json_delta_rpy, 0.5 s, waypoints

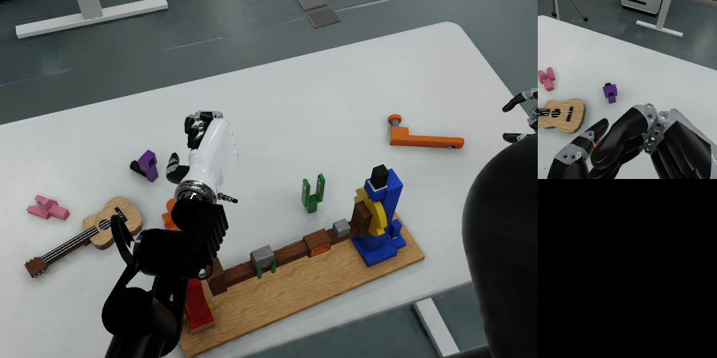R 442 -318 204, 43 90 -7, 89 -41 20, 39, tips -46 120 180, -50 180 197, -52 124 145, -72 130 134, -91 136 124. L 561 147 150, 66 29 -69, 44 -90 4, 46, tips 51 105 186, 54 186 196, 55 125 144, 76 130 135, 96 133 126. Camera -14 172 858, 56 -15 -82, -26 -97 0

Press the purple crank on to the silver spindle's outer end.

{"right": {"position": {"x": 0.0, "y": -0.1, "z": 0.0}, "grip": 0.47, "thumb": {"thumb_x": 0.0, "thumb_y": 0.2, "thumb_z": -0.1}, "index": {"index_x": -0.1, "index_y": -0.6, "index_z": 0.0}}, "left": {"position": {"x": 58.3, "y": 63.2, "z": -61.6}, "rotation": {"roll": -3.4, "pitch": 16.2, "yaw": 6.4}, "grip": 0.56, "thumb": {"thumb_x": 0.0, "thumb_y": 0.2, "thumb_z": 0.0}, "index": {"index_x": 0.1, "index_y": -0.4, "index_z": 0.0}}}
